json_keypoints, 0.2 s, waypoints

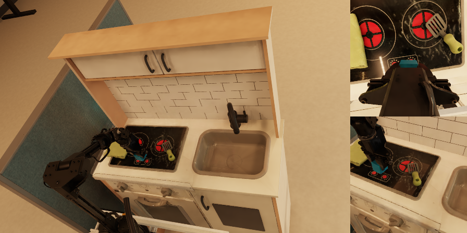R 271 62 58, 20 -4 -98, -13 -99 2, 29. Camera -180 -503 857, 55 43 -71, 29 -90 -32
{"arm": {"points": [247.0, 67.2, 175.7, 273.6, 86.3, 57.7, 267.4, 37.7, 58.6]}}

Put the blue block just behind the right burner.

{"arm": {"points": [247.6, 65.5, 180.4, 273.3, 71.0, 62.9, 270.5, 51.2, 63.1]}}
